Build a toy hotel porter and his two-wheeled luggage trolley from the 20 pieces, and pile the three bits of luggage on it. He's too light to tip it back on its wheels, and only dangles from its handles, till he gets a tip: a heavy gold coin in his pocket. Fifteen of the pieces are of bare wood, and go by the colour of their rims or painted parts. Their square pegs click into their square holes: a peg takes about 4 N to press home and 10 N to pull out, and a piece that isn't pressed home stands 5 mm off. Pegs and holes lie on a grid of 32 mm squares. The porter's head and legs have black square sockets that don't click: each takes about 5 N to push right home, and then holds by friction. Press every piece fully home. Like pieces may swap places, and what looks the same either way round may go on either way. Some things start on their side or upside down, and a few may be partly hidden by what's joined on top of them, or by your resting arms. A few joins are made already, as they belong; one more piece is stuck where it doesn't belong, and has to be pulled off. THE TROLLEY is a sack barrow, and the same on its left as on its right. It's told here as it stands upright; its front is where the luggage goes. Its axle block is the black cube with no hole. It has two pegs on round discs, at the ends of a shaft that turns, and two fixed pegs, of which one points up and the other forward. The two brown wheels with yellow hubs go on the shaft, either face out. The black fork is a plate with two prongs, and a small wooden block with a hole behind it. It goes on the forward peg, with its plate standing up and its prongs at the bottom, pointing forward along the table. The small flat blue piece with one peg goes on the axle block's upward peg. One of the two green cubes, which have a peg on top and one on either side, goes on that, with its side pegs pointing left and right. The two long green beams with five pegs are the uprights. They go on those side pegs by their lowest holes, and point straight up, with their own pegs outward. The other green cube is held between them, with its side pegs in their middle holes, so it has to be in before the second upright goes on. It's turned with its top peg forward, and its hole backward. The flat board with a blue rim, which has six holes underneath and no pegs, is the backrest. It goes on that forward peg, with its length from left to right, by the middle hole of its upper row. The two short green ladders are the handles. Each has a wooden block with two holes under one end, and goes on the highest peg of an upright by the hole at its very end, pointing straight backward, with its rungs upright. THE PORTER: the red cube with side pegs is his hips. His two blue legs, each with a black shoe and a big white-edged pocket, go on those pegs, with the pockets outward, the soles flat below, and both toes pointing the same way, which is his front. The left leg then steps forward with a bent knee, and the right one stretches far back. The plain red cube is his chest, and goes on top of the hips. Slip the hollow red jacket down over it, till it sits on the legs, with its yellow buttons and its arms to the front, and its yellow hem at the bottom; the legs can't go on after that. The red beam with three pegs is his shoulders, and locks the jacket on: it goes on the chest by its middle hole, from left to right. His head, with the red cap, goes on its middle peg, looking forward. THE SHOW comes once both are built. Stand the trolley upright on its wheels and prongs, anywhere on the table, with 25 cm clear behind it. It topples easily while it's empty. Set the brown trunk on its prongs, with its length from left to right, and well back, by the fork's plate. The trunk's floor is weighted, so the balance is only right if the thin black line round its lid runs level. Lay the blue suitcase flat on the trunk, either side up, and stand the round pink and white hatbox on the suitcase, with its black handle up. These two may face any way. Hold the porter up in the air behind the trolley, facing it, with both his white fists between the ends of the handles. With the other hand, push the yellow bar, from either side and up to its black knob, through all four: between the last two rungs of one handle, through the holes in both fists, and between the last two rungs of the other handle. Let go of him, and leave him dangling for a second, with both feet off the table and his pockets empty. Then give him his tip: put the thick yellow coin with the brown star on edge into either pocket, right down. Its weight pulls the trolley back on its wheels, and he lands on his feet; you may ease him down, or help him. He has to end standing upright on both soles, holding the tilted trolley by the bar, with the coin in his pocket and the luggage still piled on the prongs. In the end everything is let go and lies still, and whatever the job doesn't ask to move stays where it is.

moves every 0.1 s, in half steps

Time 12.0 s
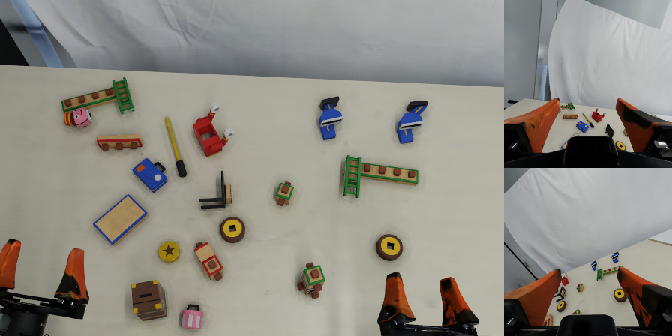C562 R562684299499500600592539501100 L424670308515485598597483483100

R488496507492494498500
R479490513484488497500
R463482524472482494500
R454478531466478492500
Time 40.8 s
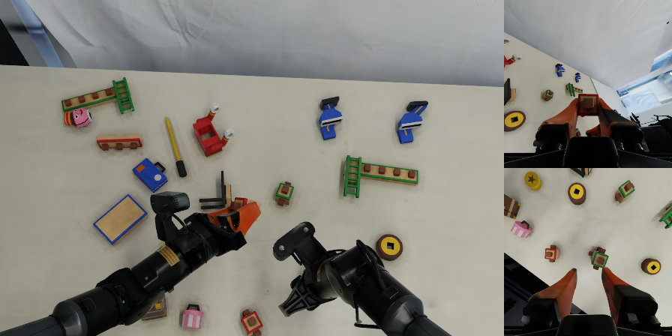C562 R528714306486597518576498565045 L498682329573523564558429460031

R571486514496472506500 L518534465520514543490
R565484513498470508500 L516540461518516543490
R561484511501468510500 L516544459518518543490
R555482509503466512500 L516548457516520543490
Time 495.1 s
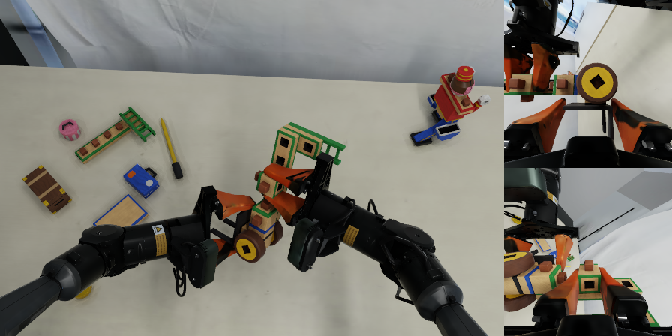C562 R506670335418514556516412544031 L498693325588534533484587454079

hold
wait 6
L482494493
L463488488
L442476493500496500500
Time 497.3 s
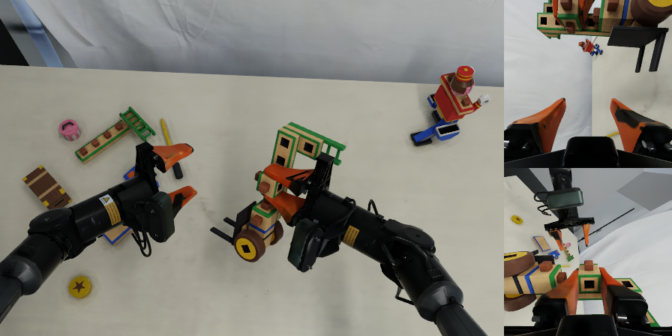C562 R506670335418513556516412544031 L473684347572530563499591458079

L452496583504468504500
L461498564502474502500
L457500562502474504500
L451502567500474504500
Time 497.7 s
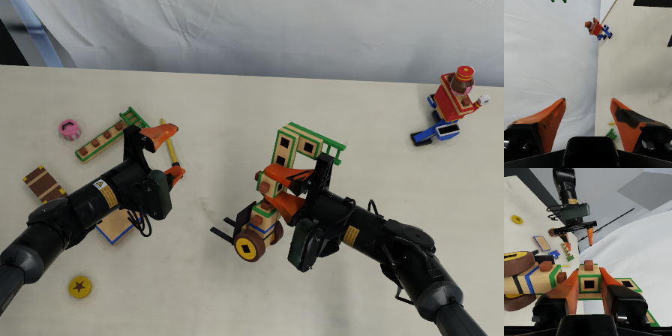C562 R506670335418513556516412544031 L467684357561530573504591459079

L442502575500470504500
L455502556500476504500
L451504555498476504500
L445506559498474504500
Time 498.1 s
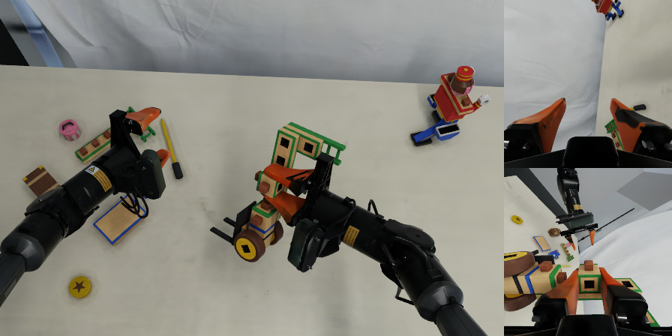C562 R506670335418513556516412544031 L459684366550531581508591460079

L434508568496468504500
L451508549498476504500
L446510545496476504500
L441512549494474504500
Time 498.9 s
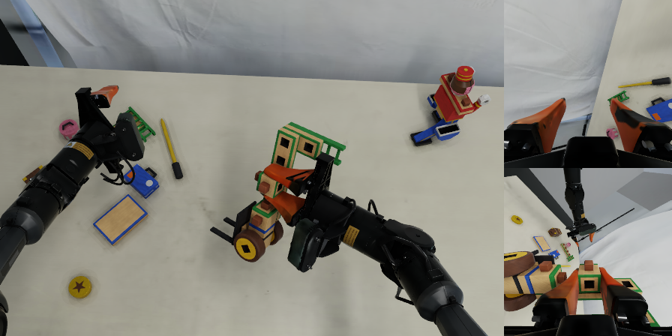C562 R506670335418513556516412544031 L439689381521540589517588457079

L420528542484468503500
L420532538482468503500
L424532534482470501500
L425540528480472499500
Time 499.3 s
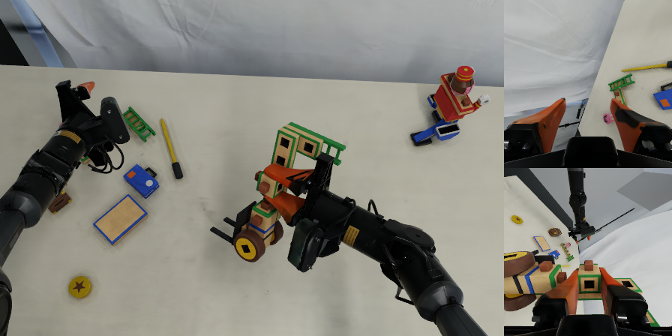C562 R506670335418513556516412544031 L426695387506548587524584452079

L423544524480472499500
L431542520480474499500
L433546514478474497500
L433550512474474493500
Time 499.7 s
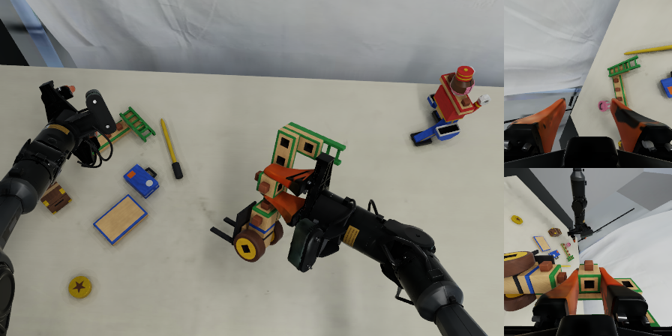C562 R506670335418513556516412544031 L415702389494559581533578446079

L444544509478478493500
L446552503474480491500
L446558499469480488500
L458546500475484491500
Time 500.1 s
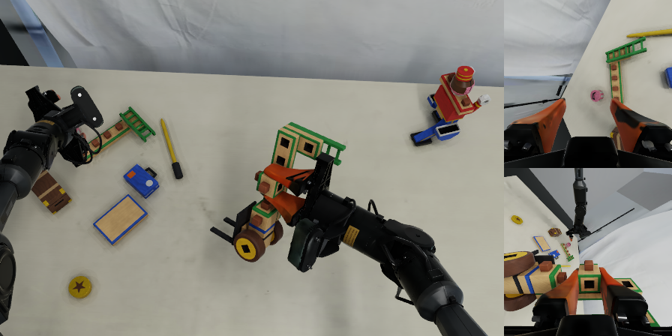C562 R506670335418513556516412544031 L407711389488571570544567440079

L464552494473486485500
L466558492469486482500
L471564490465488474500
L477568485462490470500
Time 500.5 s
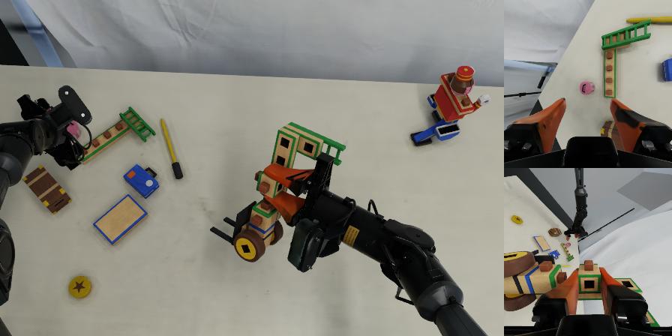C562 R506670335418513556516412544031 L401720388492583556556550434079

L491562484466496464470
L503554488470500462470
L514542491474504459483
L520534493478506457500
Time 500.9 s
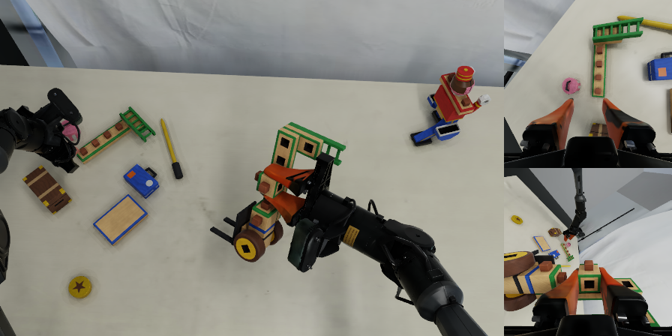C562 R506670335418513556516412544031 L402728386510590541566525429050

L516520495484506471500
L518512497488508471500
L520508501492508468500
L516506501495508474500
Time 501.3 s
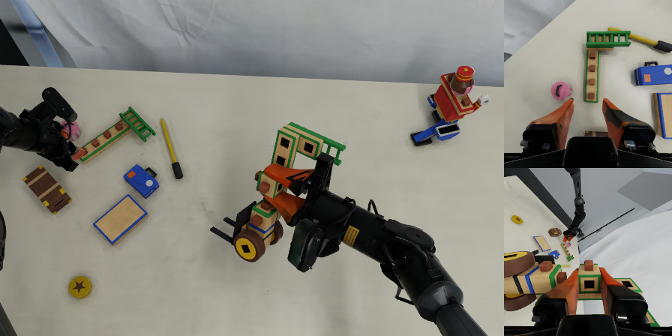C562 R506670335418513556516412544031 L404730386527589536567509427050

L512508501495506482500
L510510503498504492500
L512512505500504494500
L512514507500504494500
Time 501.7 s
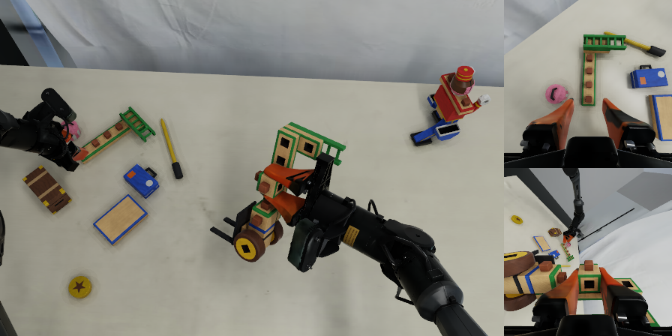C562 R506670335418513556516412544031 L406732386533588535567504426050

L510514507500504496500
L506510506
L504504504
hold
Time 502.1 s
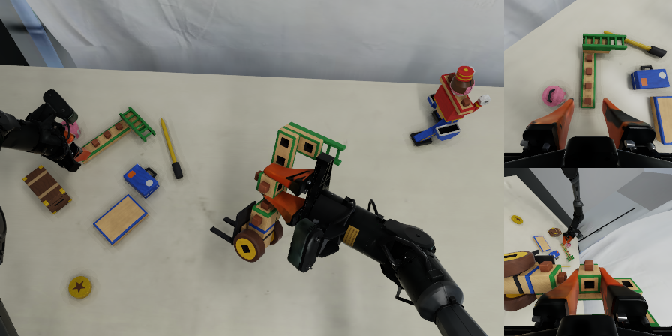C562 R506670335418513556516412544031 L406733386534588534567503426050

hold
hold
hold
hold
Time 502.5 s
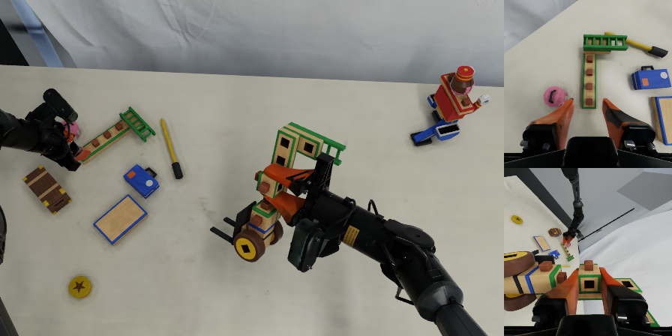C562 R506670335418513556516412544031 L406733387534587535566504425050

hold
hold
hold
hold
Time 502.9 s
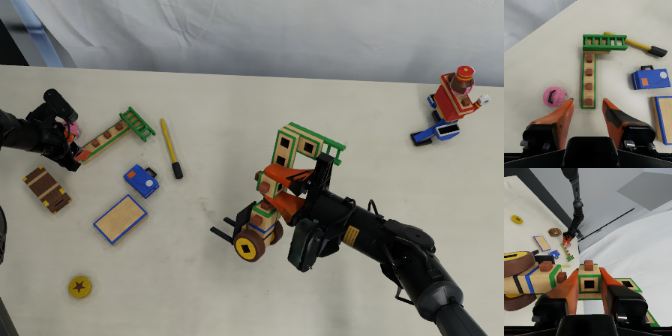C562 R506670335418513556516412544031 L406733387534587534566504425050

hold
L504510504
L510520507
L513528511
L511528513
L507522516
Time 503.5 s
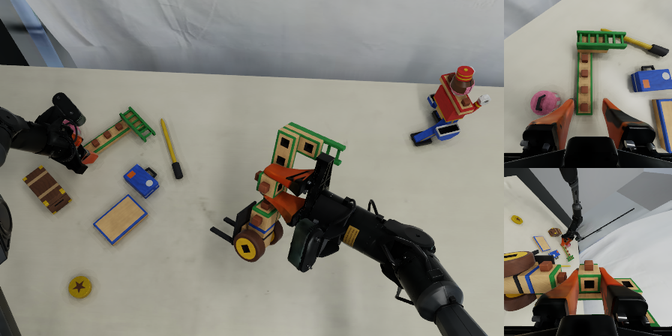C562 R506670335418513556516412544031 L409738387536588532565501424050

L503516518
L499508514
L499508514
L499510514
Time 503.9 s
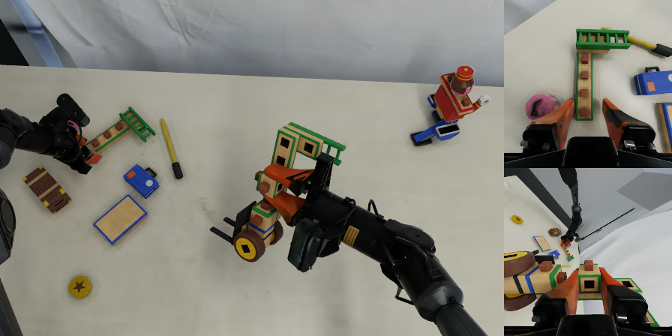C562 R506670335418513556516412544031 L410740388536588532565501424050

L499514514
L499510512
L497506512
L497504510
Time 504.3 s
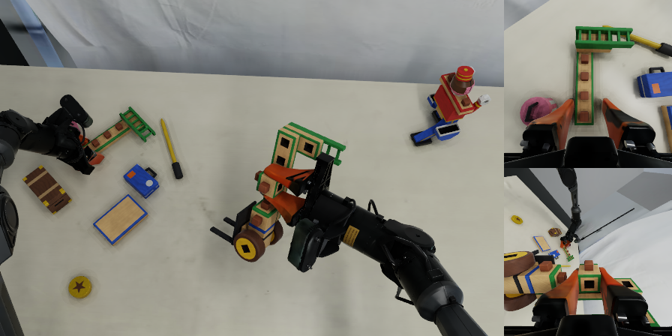C562 R506670335418513556516412544031 L411741389536588532565501424050

L495502510
L494500508
L494500508
L494500508
L494500508504500502460
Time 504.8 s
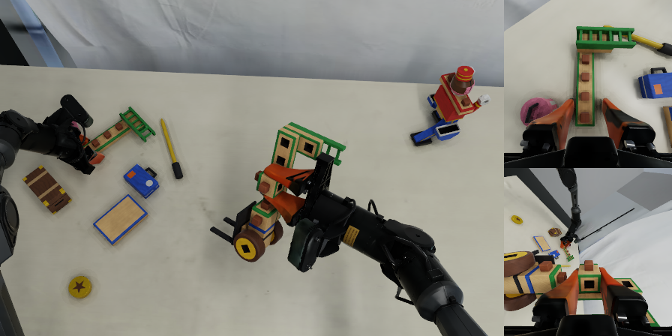C562 R506670335418513556516412544031 L411742389535588533565502424043

L494498506504500502460
L496498504502500502465
L496500502502498502470
L498500502500498500470
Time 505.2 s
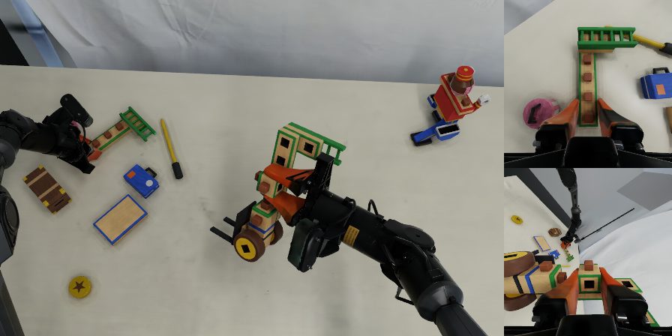C562 R506670335418513556516412544031 L411742390535587534565503424031

L498500500500500500470
hold
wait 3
R509496518504510500490 L500480498
R518492535506518500490 L500458498
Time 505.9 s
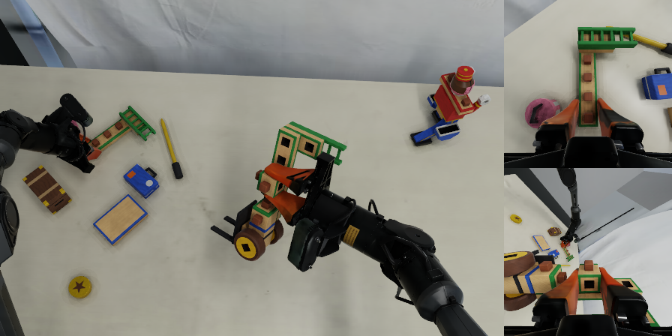C562 R506670336419513558516411543031 L411741390535587534565503424031

R537490556508532498490 L504454498498488506490
R550486569508540498490 L506452500499476512490
R537486552508530500490 L506464500499478512490
R543486554506532498490 L510476503503472514490
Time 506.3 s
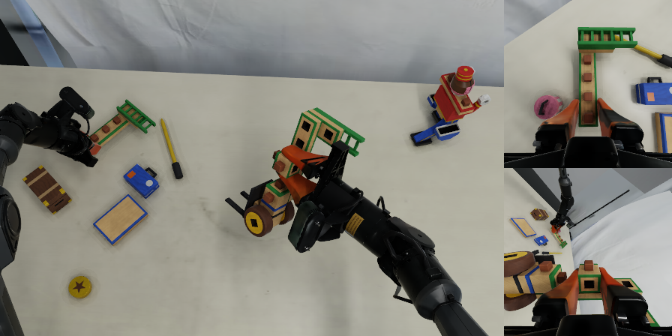C562 R513670344432514572522410538031 L412736390527590535572505431031

R549486557504536496490 L510482503505466516490
R541486546504530496490 L506484506507470514490
R549494545500532496490 L513472511513468513490
R554500545498536494490 L519464513519464513490
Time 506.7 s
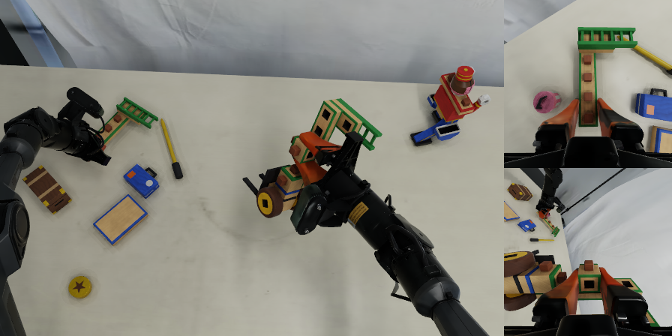C562 R521672351446517583526410535031 L414736390514591539582512444031

R564514545490540493490 L533450516528460508490
R568522542485540491490 L547438520536462504490
R562530529479536491490 L559430519542470496490
R551534519477530491490 L565426517544474490490
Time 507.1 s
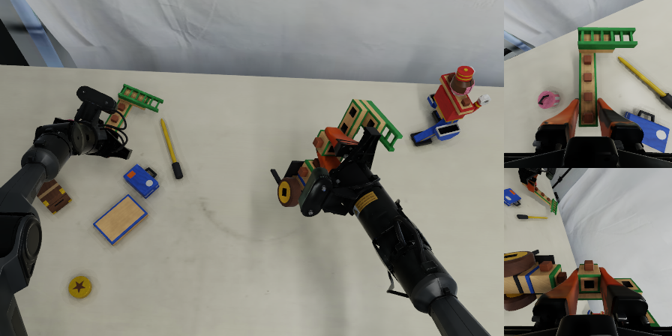C562 R532678356467529590529412539031 L422729391502584554591521464031

R535524510482520495490 L555436513535482488490
R524526503480514497490 L559438509533490484490
R516526499480512497490 L566438502531494480490
R514528495478512497490 L570436500533496480490
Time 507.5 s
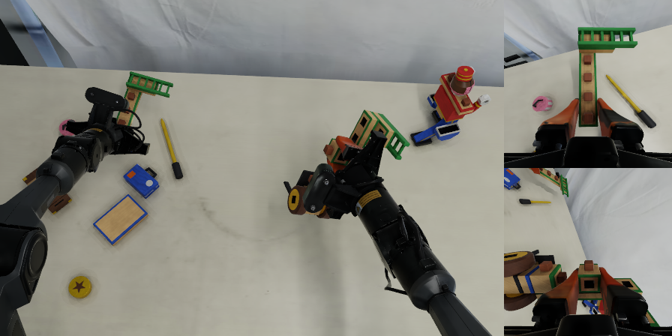C562 R537685356477543587531418548031 L431723391504575566595518474031

R505530490476508499490 L578434494531500476490
R499532484476504501490 L582434490529504474490
R493532482474500501490 L583434486528506470490
R493516490484498501490 L558448491521504479490
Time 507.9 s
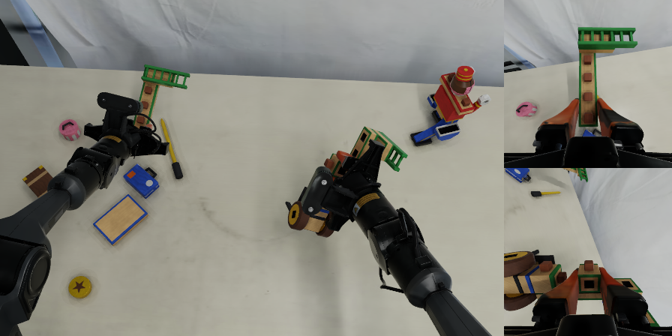C562 R538693352481557580533427560031 L443716389513565575597508476031

R485514487484494503490 L557450487519506477490
R479514481482492505490 L565450478517510475490
R475520475476492507490 L579446472518512471490
R481512483484494505490 L565454478515510477490
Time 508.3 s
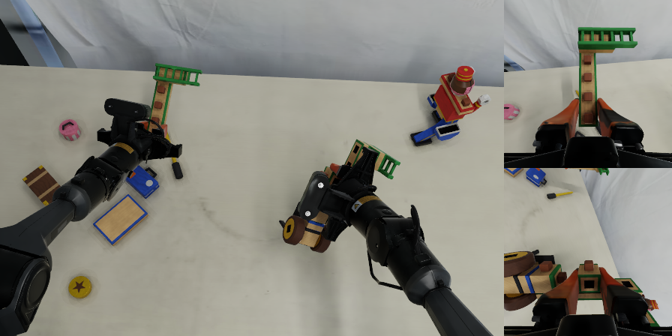C562 R535698348477566572534437569031 L452712386523559578596498474031

R475508481484490505490 L565454475513512477490
R467508476482488509490 L566454466511514473490
R458510470479486511490 L576450458510516467490
R469504478486488509490 L560458469511514477490
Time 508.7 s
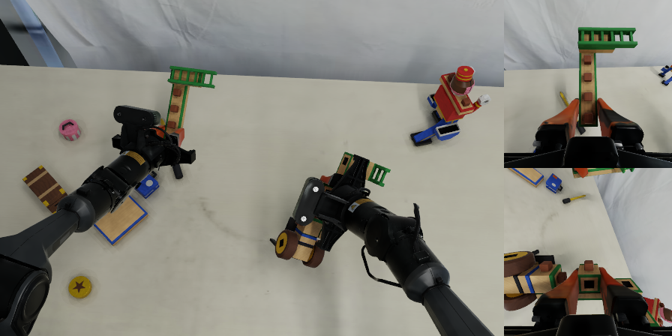C562 R531701343470572562533447578031 L462708381534553578594486469031

R467500478488488509490 L562458463509516477490
R463498476489486511490 L564458455507518476490
R454498470485482513490 L573456446504520470490
R455492478489484511490 L579456438502522468490
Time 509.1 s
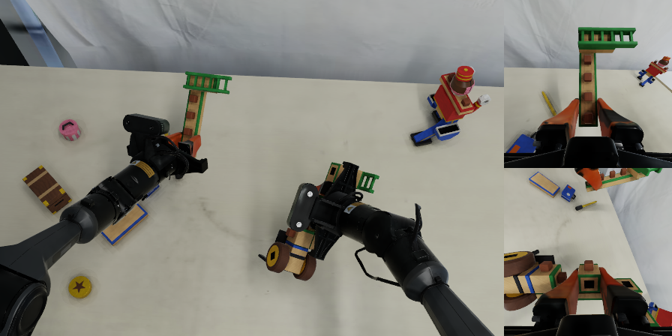C562 R526702339462575554531455584031 L471704374545548575589475462031

R457484486492488508490 L577458434500522468490
R464480492496492506490 L572460432498522468490
R476484497498496504490 L568462428496524470490
R486488499 L566464424494526470490
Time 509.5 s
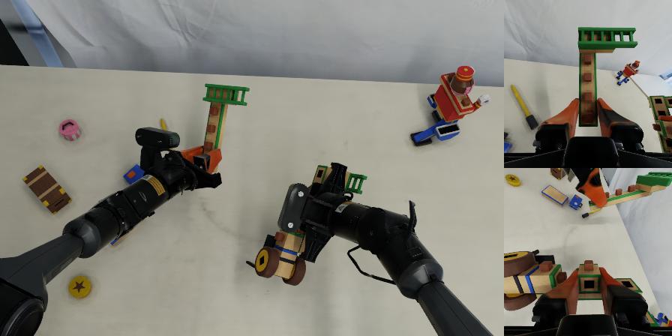C562 R521701337458575550529459586031 L481701364559542569580460456031

R494492500 L564464422495526472490
R496492502 L562466419493526472490
R496492502 L558468415491526472490
R496492502 L554470417489526475490
